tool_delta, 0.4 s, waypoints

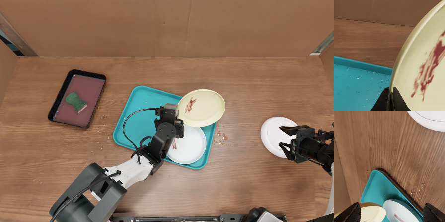R 406 680 208, -31 76 57, 12 63 -77, 56. L 47 718 310, 35 34 88, 93 -26 -27, 3. Camera 859, 1 91 40, 100 -1 0

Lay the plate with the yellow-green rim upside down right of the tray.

R458467501490501510499 L507516478505521512497
